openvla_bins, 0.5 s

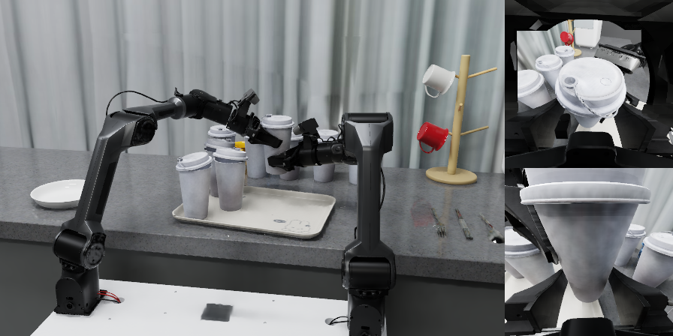R 72 -28 1411, -82 6 56, 53 -26 81, 65. L 54 -82 1399, 89 40 20, 8 29 -95, 80. Camera 513, 0 -95 -30

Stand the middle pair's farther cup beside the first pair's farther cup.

129 128 128 128 128 128 163 128 131 128 127 129 129 179
